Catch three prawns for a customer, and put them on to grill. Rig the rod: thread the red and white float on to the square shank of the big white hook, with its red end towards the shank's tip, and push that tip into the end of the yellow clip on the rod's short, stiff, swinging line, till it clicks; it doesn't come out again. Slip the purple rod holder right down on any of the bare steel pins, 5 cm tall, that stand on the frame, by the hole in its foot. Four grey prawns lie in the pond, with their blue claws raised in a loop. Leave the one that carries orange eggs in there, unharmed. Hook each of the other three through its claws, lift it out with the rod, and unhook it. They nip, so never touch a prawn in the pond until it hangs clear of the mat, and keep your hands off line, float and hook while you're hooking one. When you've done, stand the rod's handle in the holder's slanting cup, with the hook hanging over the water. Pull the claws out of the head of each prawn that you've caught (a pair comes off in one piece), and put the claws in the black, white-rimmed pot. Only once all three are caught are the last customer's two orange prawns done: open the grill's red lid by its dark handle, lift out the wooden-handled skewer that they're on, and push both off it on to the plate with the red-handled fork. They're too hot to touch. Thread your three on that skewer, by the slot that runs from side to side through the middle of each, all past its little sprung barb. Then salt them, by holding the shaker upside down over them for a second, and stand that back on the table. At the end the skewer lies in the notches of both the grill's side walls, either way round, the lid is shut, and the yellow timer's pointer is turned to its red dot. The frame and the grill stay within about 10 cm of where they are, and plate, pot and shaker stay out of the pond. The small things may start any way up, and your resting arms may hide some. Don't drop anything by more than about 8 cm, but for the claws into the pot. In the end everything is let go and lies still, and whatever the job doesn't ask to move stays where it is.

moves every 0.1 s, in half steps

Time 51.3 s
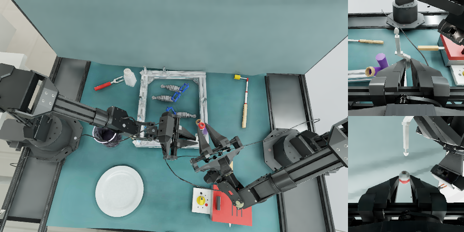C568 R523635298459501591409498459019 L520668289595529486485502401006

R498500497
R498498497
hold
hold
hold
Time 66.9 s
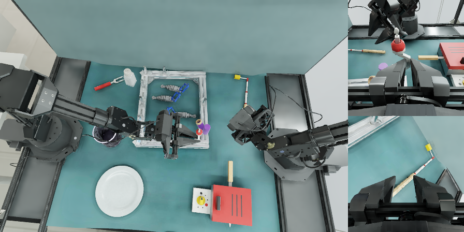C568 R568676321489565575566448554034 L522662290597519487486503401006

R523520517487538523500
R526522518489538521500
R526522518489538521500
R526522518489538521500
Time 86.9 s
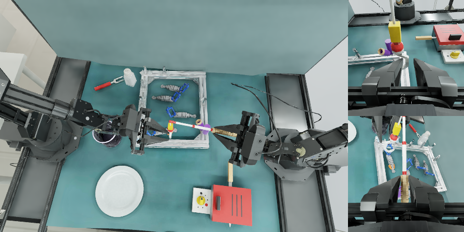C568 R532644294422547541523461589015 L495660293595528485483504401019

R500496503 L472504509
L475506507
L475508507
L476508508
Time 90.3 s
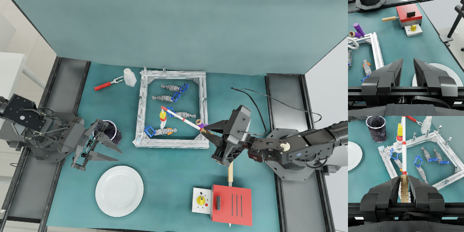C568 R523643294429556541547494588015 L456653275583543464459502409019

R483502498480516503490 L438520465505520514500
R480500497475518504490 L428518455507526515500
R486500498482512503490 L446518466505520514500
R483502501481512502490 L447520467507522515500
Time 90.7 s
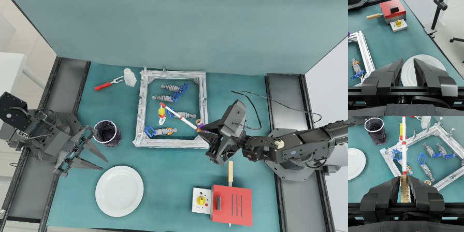C568 R520642293431560541554505584015 L446652269576546454447502415019

R479502499477516503490 L440520465508524517500
R478502497475518504490 L432516457508528517500
R475500497472518506490 L429516453511530517500
R475500497471520505490 L429512453512532516500
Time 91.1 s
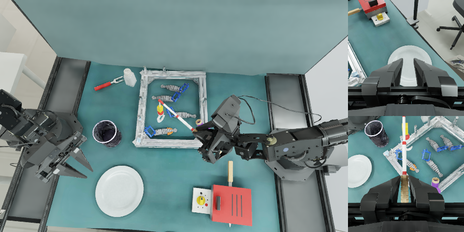C568 R516642293434564539563519576015 L433653262564553444434501425019

R478498497474518505490 L444506460511528514500
R476498495472518503490 L445502461513528513500
R474498495468520504490 L440502458517530515500
R478498497474516505490 L452500464514526512500
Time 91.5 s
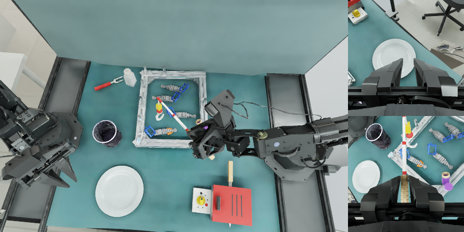C568 R512641292436568535570533563015 L422652256549560437421500439019

R480514497478516504490 L451500462517528512500
R479526496478516504490 L448500462519528515500
R485520497484510502490 L457504467518524514500
R492510499491504502490 L458504469519522511500
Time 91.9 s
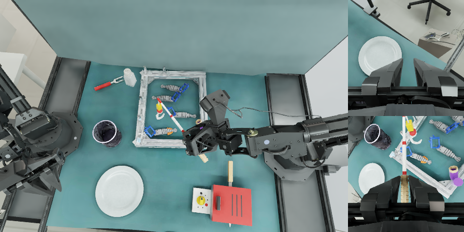C568 R509644292438571533574540554015 L414651251535568435413499451019

R496500498 L463502471520520510500
L458504469520522510500
L473506478516514508500
L481506482513510507500
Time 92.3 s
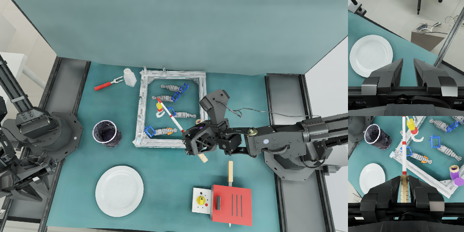C568 R509644292438571533574541553015 L407651248525574438408499461019

L484506482515510506500
L481504482512510506500
L482504483512510506500
L485504487511508504500
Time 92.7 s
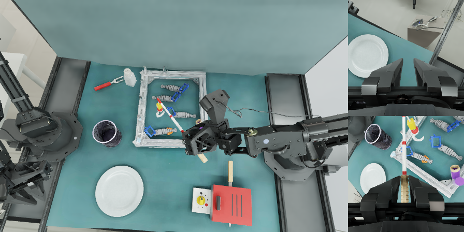C568 R508644292438571532574541553015 L404650246520577440406498466019

L486506485511508504500
L486504485511508504500
L488506484512508503500
L491506489510506503500
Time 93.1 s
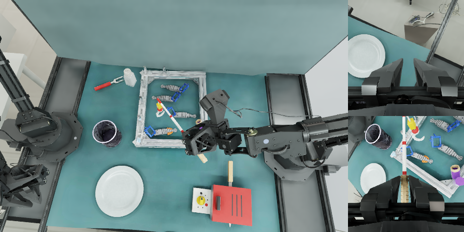C568 R508644292437571532574541553015 L402650245516580442405498470019

L497506492507502502500
L501508494
L501506494
L502506496
L501506494
L501506494
L501506494
L502506496
L502508496
L502506496
L501506494
L504506495
R494526502 L502506496
R488546504 L502506496
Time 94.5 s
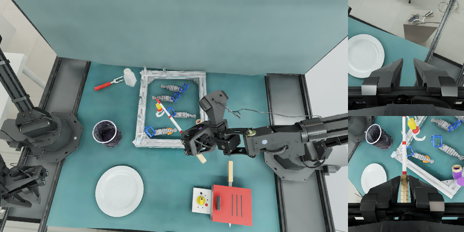C568 R507646292437571532574542552015 L401650245516580443404498471019

R491550504 L502506493
R499550508 L501506494
R502546509 L501506494
R502542506 L502508496
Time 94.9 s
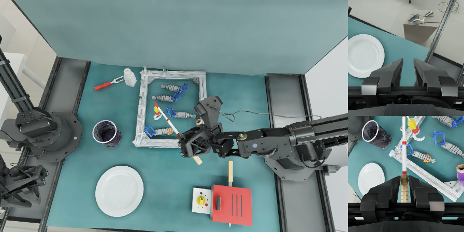C568 R505653292436570532574543553015 L401650245516580443404498471019

R505534506 L501506494
R506528508 L501506494
R508526507 L501506494
R508528507 L502506496
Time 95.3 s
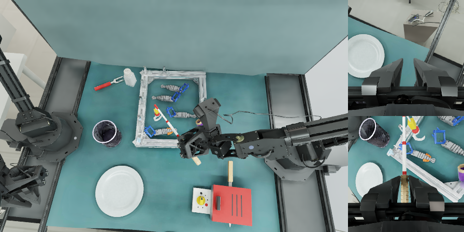C568 R505656292436570532573543553015 L401650245516580443404498471019

R508528507 L504506495
R508526507 L502504496
R508524507 L502502496
R508518507 L500504497
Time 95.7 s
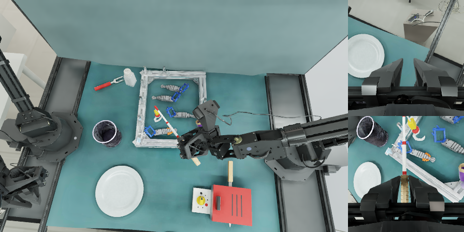C568 R505659292436570532573543553015 L401650244516581443404498471019

R508512507 L500504497
R509512506 L502504496
R510512507 L502504496
R509510506 L500504497
R509510506 L502506499
R508510507 L502504496
R509510506 L500502497
R508510507 L500502497
R509510506 L502502496
R509508506 L502504499
R508508507 L500504497
R508508507 L502502496
R508506507 L500504497
R508508507 L503504498
R509508506 L500504497
R508508507 L500502497
R508508504 L500504497
R509508506 L500504497
R509510506 L500504497
R508508507 L500504497
R517510512 L502502496
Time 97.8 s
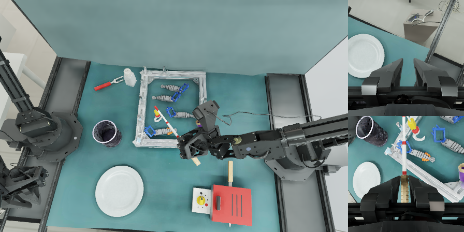C568 R505660292436570532573542553015 L401650244516581443404498471019

R529514518 L500504497
R533512523 L502504499
R534506524
R531498521
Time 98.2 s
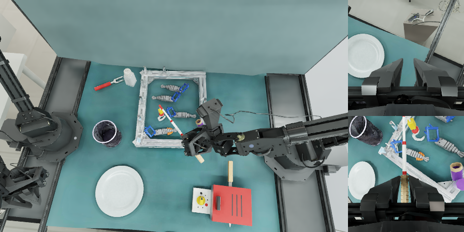C568 R509662295437571532574542553015 L401650244516581444404498471019

R530490520
R526486518
R526488518
R520492513
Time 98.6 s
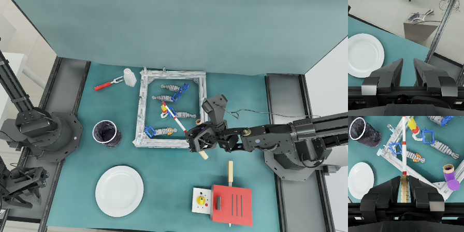C568 R512660297437571532574542553015 L402651244515582444404498471019

R516498508
R515484506
R516466508
R517446515
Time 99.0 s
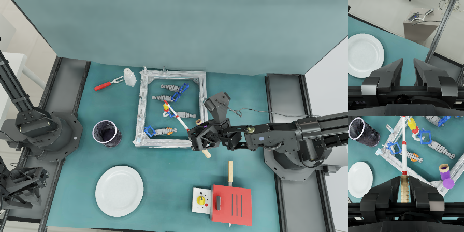C568 R514657298438572532574540554015 L401651244515582444404498471019

R515432519
R522420516
R531414511
R538408506
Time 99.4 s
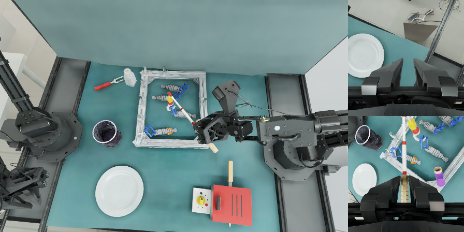C568 R518645300438572532574540553015 L402651244515582444404498471019

R540408502
R538404501
R533404500
R527404499
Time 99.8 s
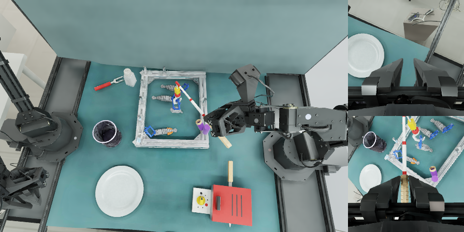C568 R524629300438572532575541552015 L402651244515582444404498471019

R520402497
R516402498
R513402497
R509434498
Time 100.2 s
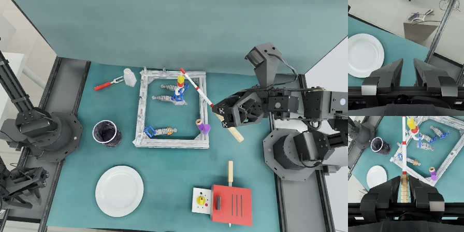C568 R527613300438572533575541552015 L402651244515582444404498471019

R502470496
R499492496
R499496498
R499498496
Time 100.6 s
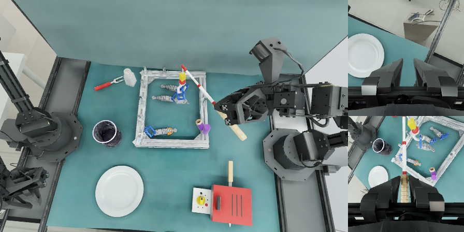C568 R527611300438572533575542551015 L402651244515582444404498471019

R498498497
R499496496
R499496496
R498498497
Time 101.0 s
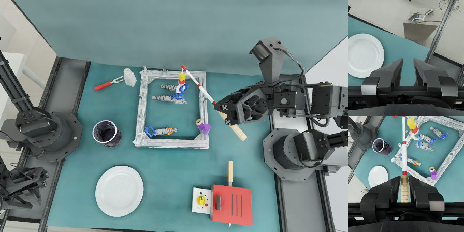C568 R527611300438572532575542551015 L402651244515582444404498471019

hold
R498498497
hold
R498498497
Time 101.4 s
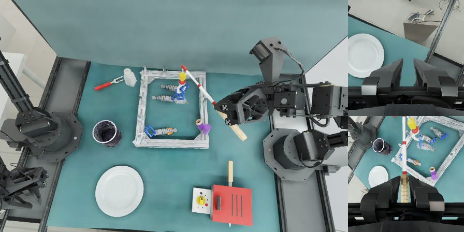C568 R527611300438572532575542551015 L402651244515582444404498471019

hold
R498498497
hold
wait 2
R498498497
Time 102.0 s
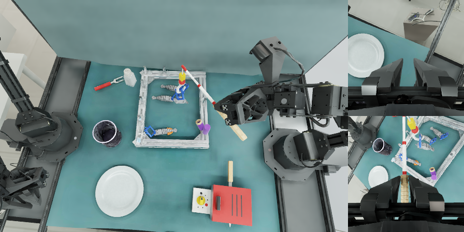C568 R527611300438572532575541551015 L402651244515582444404498471019

hold
R499498496
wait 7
R502492496
R504488492
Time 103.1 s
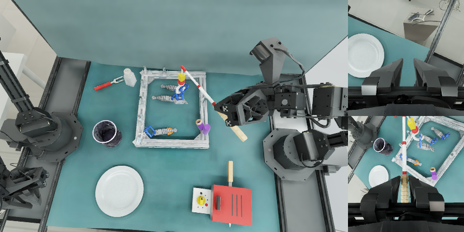C568 R527610299438571532574541552015 L402651244515582444404498471019

R508482484
R512478476
R516474465
R520472457500498500490
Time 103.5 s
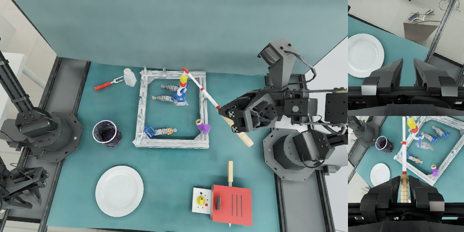C568 R529606294438571532574541553015 L402651244515582444404498471019

R525474448
R528478441
R532484433
R532490430500498500490
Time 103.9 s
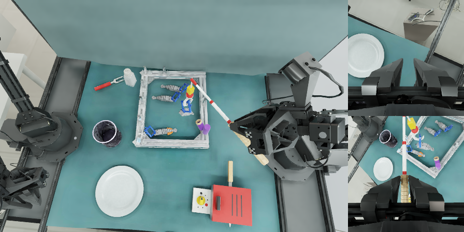C568 R534603283437571531573541554015 L402651244515582444404498471019

R524496452
R523504455
R527514449
R523516455
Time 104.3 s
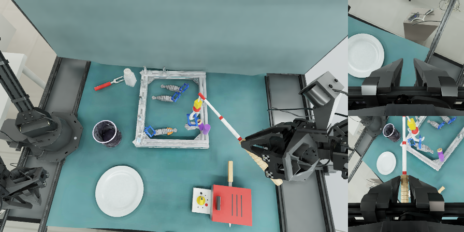C568 R538602273435570529572543555014 L402651244515582444404498471019

R522534453
R523546455503502498490
R521544459
R521550459505498496490
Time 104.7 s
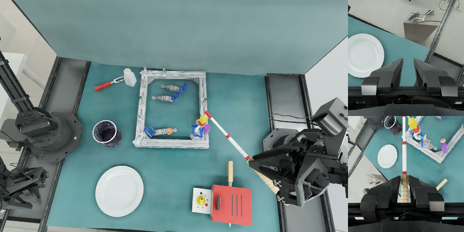C568 R542606264434570528571544555014 L402651244515582444404498471019

R522562460505500496490
R519556465506500495490
R516564465506500495490
R514572466505502496490
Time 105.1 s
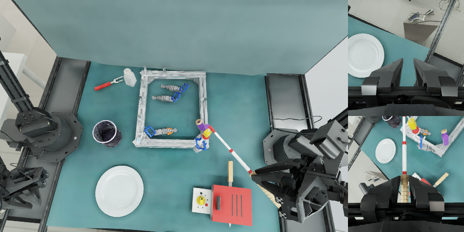C568 R545615257434570528571544555014 L402651244515582444404498471019

R511560474505502496490
R506560475506500498490
R502570473508502497490
R497578467508502497490
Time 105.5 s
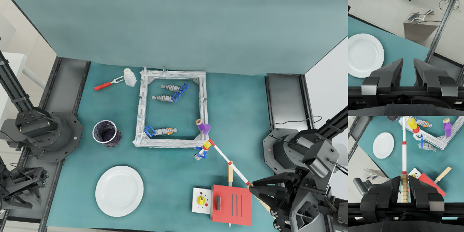C568 R546624251434570527571544555014 L402651244515582444404498471019

R490578467506500498490
R484576472506502498490
R478574474506502498490
R472570476508500497490
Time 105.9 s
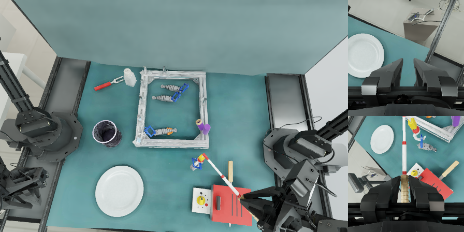C568 R543635244434570527570544556014 L402651244515582444404498471019

R469566479506502498490
R465566481506504498490
R463566488506504498490
R476546498506504498490
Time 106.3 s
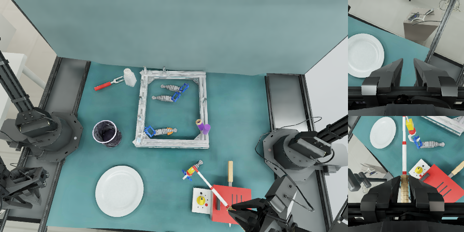C568 R537644238434570526569543558014 L402651244515582444404498471019

R480542503504506499490
R481544502504506499490
R484540505504504499490
R486536508506504498490
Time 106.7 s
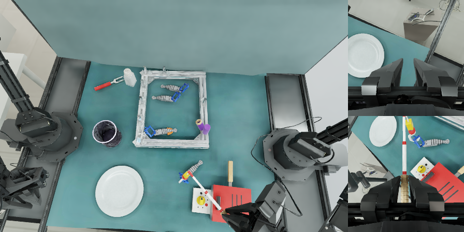C568 R534650236434570526569544558014 L402651244515582444404498471019

R489534511504506499490
R490534513504506499490
R495526514504506499490
R497524515505504496490
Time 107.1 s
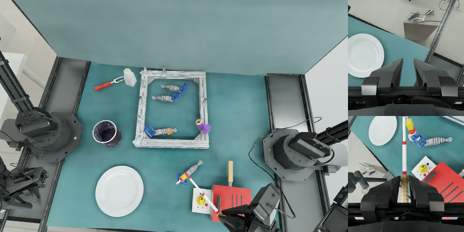C568 R533653234434570526569544558014 L402651244515582444404498471019

R497524515505504496490
R497526515503506498490
R498524517504506499490
R499522518504506499490
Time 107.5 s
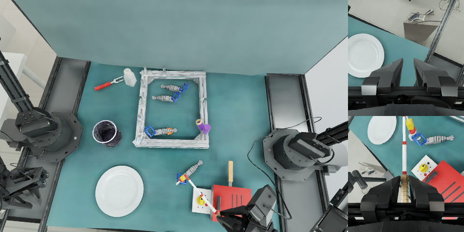C568 R532655234434570526569544557014 L402651244515582444404498471019

R499522518504504499490
R500518520506504498490
R500514520506506498490
R501512522506506498490
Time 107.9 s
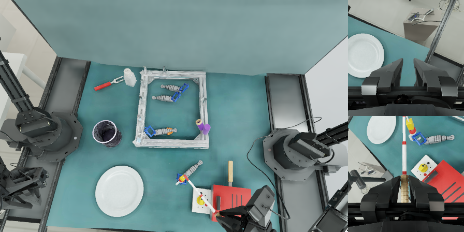C568 R532657234434570526569543558014 L402651244515582444404498471019

R500510520503506498490
R500508520503506498490
R500510520504506499490
R502510519504506499490
R502508519503504498490
R502508519
R502508519503504498490
R502508519504506499490
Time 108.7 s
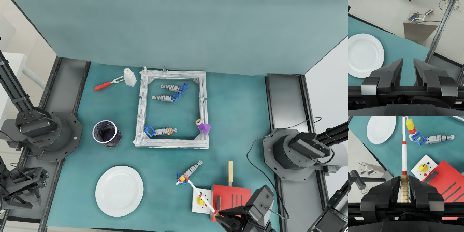C568 R532657234434570526569544558014 L402651244515582444404498471019

R503510520504506499490
R502508519504504499490
R502510519504504499490
R502510519503504498490
R503508520503506498490
R505510519505506496490
R503508520503506498490
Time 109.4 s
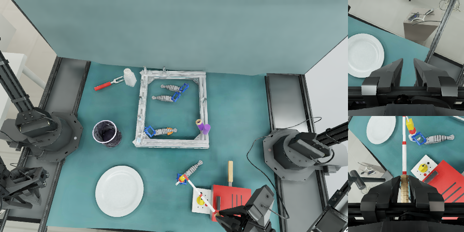C568 R532657234434570526569544558014 L402651244515582444404498471019

R502508519504504499490
R502508519504504499490
R502508519504504499490
R503510518504506499490
R502508519504506499490
R503508518504504499490
R503508518503504498490
R501508517503504498490
R494510512504504499490
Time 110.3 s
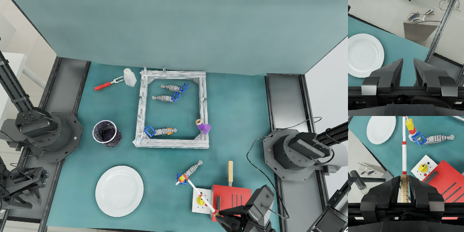C568 R532657234434570526569544557014 L402651244515582444404498471019

R486514505503504498490
R478514501504504499490
R473512498504504499490
R473510498503506500490
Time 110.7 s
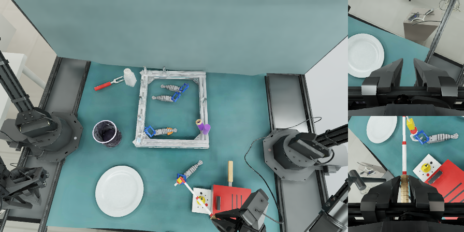C568 R529659231434570527569543558014 L402651244515582444404498471019

R473510498
R472508496
R473508498
R471502495
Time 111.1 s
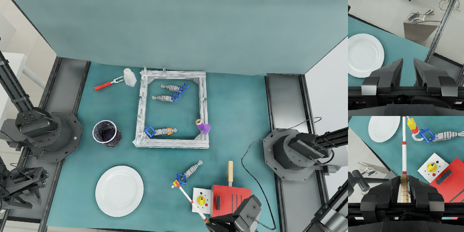C568 R524660228434570527570543557014 L402651244515582444404498471019

R468496492
R467492490
R468492492
R480494500
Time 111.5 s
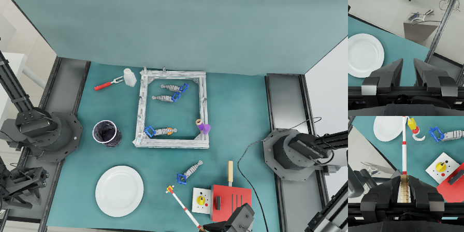C568 R519659224434570527569543558014 L402651244515582444404498471019

R490496510
R495472514
R497450515
R497432515
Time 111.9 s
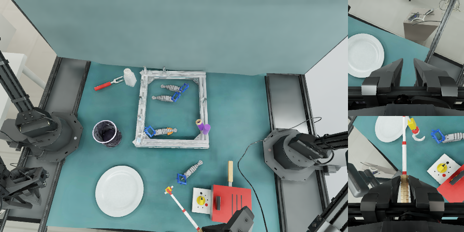C568 R518656223435570528570541559014 L402651244515582444404498471019

R498420514
R498440517498506501490
R501464517
R499482516
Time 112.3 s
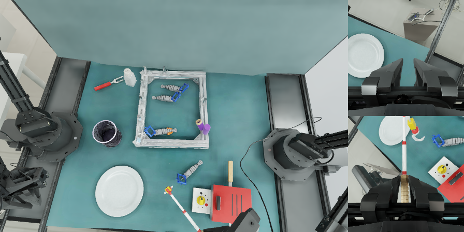C568 R518649223435570529570541559014 L402651244515582444404498471019

R499484516
R499484518
R499484516
R499484516
R498484517
R499484516
R498484517
R498484517
R499486518
R500488513
